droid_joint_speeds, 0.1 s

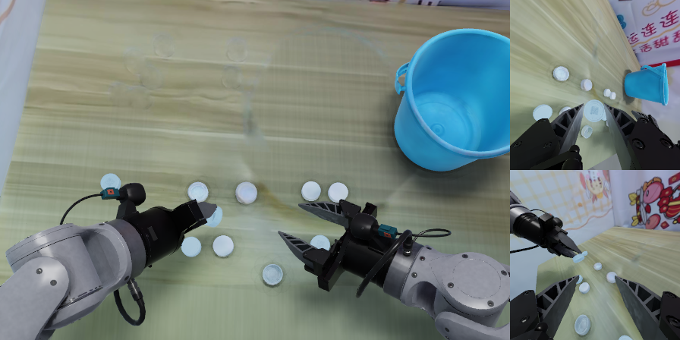R joints -81 -16 25 -123 57 -9 4, 275 -45 135, 46 81 -37, 77 -57 -29, 54. L joints 117 -40 -79 -133 -115 24 40, 286 84 117, 42 -56 -71, 24 -69 69, 31. Camera 139 17 862, 28 0 -96, 1 -100 1

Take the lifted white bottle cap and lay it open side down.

[-0.05, -0.11, 0.01, 0.25, 0.11, -0.52, 0.48, 0.30, 0.00, -0.12, -0.10, 0.12, -0.55, 0.20, -0.30, 1.00]
